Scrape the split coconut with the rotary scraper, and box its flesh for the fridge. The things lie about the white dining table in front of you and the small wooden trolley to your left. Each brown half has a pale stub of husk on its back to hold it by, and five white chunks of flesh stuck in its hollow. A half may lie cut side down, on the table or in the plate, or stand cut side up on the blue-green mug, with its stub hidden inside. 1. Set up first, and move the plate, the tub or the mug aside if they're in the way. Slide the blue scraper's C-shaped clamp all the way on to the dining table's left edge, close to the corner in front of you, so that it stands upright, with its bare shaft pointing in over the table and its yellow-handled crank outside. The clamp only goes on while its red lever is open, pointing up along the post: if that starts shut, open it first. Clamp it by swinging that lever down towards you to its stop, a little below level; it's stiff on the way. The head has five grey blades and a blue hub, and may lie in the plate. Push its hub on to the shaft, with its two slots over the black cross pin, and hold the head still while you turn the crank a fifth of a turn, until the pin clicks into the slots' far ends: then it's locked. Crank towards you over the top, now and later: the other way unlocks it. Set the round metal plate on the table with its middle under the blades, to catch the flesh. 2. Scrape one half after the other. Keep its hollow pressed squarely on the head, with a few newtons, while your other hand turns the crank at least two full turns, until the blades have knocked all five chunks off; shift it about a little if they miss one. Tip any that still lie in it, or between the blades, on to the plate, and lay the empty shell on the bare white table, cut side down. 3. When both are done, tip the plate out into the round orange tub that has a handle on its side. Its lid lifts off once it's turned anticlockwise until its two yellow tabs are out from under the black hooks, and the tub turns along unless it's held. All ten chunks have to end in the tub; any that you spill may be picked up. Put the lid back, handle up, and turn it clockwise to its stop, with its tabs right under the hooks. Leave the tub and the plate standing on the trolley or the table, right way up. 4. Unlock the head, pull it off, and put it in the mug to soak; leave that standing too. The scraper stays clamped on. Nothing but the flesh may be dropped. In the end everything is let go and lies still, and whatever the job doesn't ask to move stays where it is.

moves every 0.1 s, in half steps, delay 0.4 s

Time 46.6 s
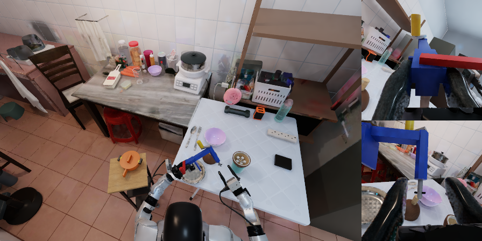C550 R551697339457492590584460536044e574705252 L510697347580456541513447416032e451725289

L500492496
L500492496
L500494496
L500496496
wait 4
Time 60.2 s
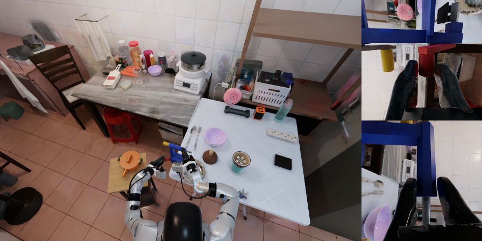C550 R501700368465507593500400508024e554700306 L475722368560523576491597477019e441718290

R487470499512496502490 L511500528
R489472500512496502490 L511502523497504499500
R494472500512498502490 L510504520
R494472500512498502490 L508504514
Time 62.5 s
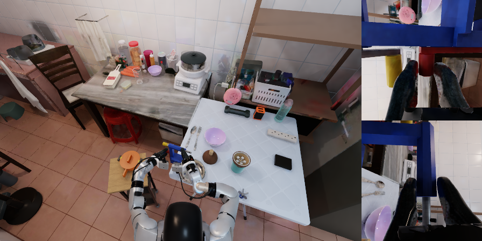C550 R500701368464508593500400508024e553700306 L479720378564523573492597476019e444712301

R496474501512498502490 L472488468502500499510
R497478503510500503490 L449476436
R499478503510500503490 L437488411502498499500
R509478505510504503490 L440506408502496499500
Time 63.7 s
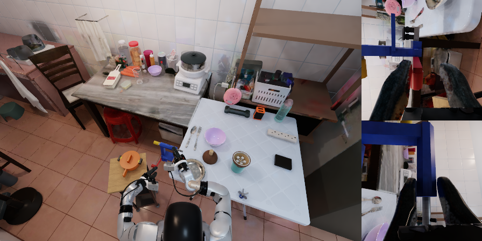C550 R485701371459500591505400502024e542704308 L462739351557531576489595470034e435720275

R496554500 L499496498
R495522498 L499496498
R493500499 L498496501
R492500497 L498496501
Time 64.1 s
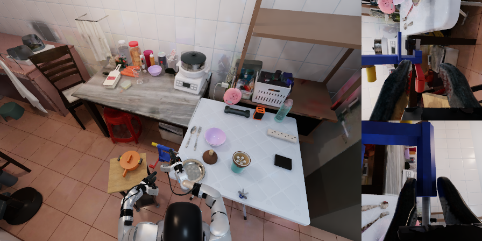C550 R483714374461499592506400501024e536709306 L461743350555532577487594470034e436722272

R494500496 L498496501
R491498495 L498496501
R491498495 L498496501
R492498497 L498496501
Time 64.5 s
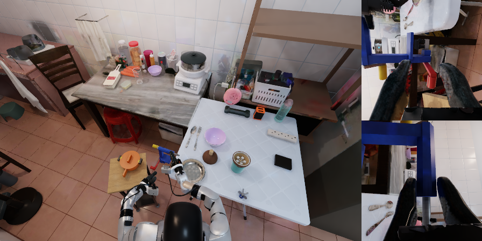C550 R483719374461498592505400500024e534711305 L461743350555532577488595470034e436722272

R494498496
R494498496
R492498497
R492498497
R494498496
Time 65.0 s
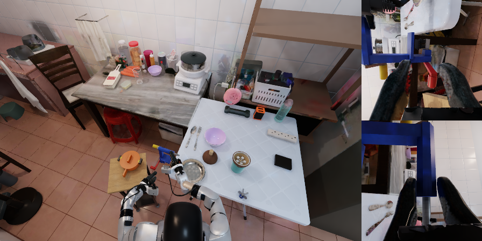C550 R483719374461498592505400500024e534711305 L461743350555531577488595470034e436722272

R492498497
R492498497
R494496485502496499490 L484504498490494506508
R493494473499494498490 L471510497479488513508
R490490463497492497490 L456510498471482520505
R489490461497492497490 L448510499466478522500
R491490461497494497490 L453518506468478521500
R493492462499494496490 L463524515471480518500
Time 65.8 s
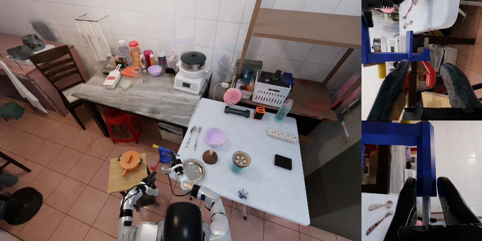C550 R483719373460499592505400501024e535711305 L459744349552538577486592465041e435721272

R494494474 L484528526483488511500
R494496485 L500532528490496506500
R496500495 L505534524494498507500
R496500495 L508530520
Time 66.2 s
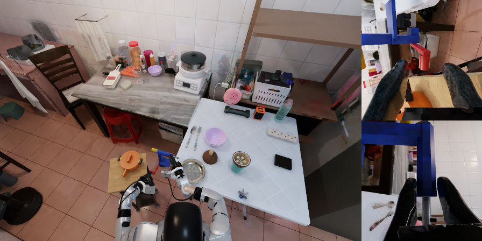C550 R482718368458502591504400504024e538711304 L452747350539555574480583448041e434720272

R497500497 L507520512
R497500497 L503512507
R496500495 L503504503
R494500496
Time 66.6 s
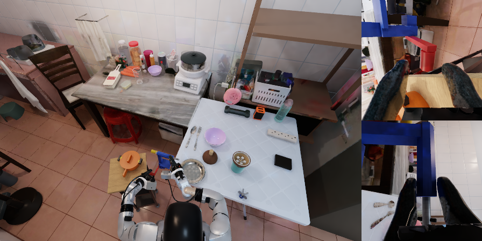C550 R482717366457502590503400504024e539712304 L452751354534561572480579443041e435720277

R496500495
R497500497
R497500497
R497500497
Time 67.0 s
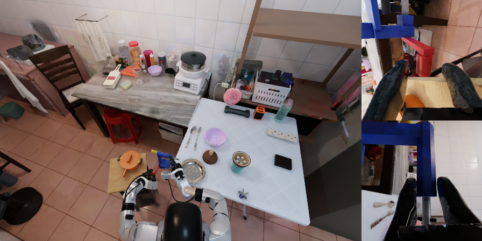C550 R482717366457502590503400504024e539712304 L452753355534561571479579442041e436721278

R497500497
R497500497
R497500497
R497500497
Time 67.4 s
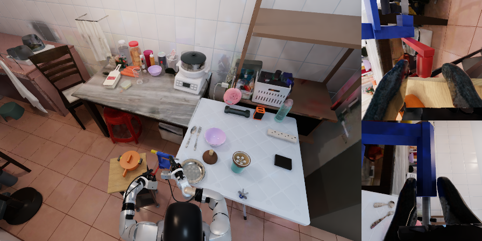C550 R482717366457502590503400504024e539712304 L452753355533562571479579442041e436721278

R497500497
hold
hold
hold
hold
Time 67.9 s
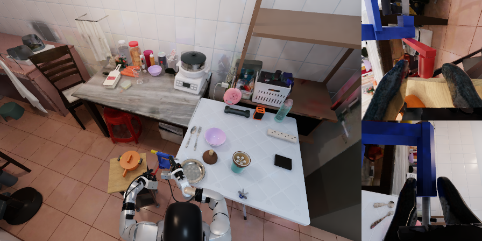C550 R482717365457502590503400504024e539712304 L452753356533562571478579442041e436721279

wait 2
L499500498499500498495
L501502497501500497495
L501502497501500497494
L499500498501500497494
L497502499500500500494
L497502497500500500494
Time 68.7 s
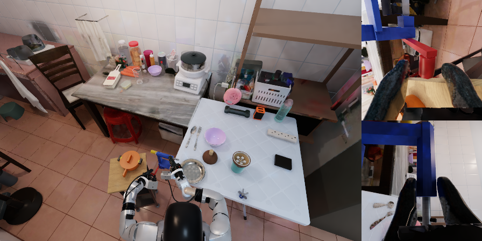C550 R482717365456502590503400503024e539712304 L452753356533562571478579442039e436721279

L497496499501500497494
L498490501503500497494
L498480505505500496494
L499470509509500494494
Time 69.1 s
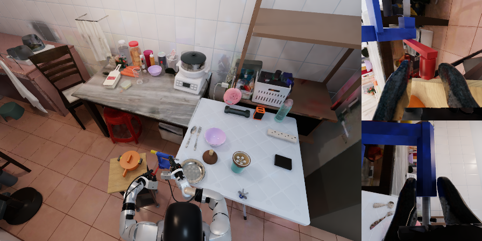C550 R482717365456502590503400503024e539712304 L453753356534561572479579443031e436721278

L501462514510502494494
L504456520514502492494
L506454526515502490494
L507454529515502490495
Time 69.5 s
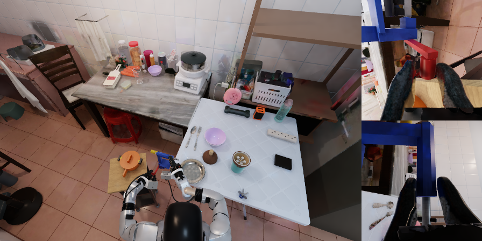C550 R482717365456501590503400503024e539712304 L453752356534560572479580444023e436721279

L507458534515502490495
L505464535513502490507
L506470536513502490500
L508476536513504490500
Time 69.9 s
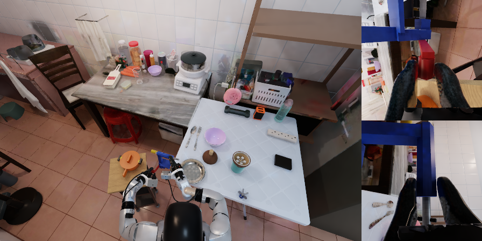C550 R482717366457501590503400503024e539712304 L454746359538554575481584450019e436720280

L508482536512502493500
L508488536512504493500
L507494534509502494500
L507498529
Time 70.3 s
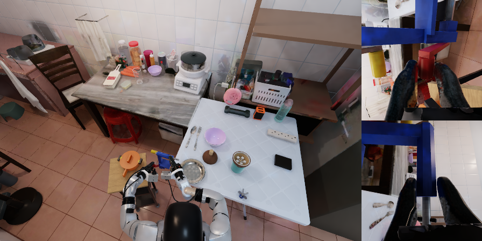C550 R482717365456502590502400503024e539712304 L456738366543544579485590459019e437718286

L505500524
L504502520499500498500
L501502513
L500502504
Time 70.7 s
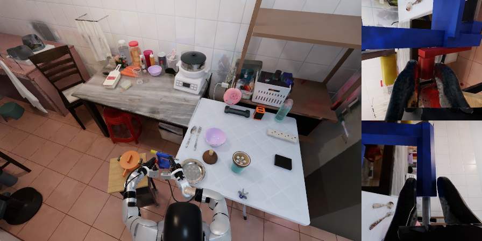C550 R482717365456502590503400503024e539712304 L458737372546538581487592464019e438716291

hold
hold
hold
R500512500 L498514501
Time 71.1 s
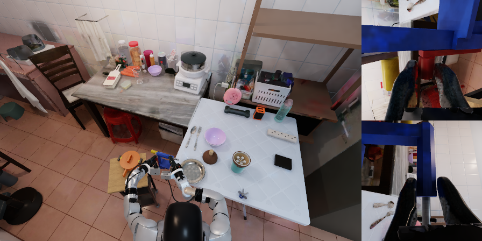C550 R482717365456502590503400504024e539712304 L460737374547538580487592464019e440715295

R500526500 L498528501
R501544502 L498546501
R503550501500500500490 L498552501498500501500
R503548501 L498550501
R503542501 L500546500
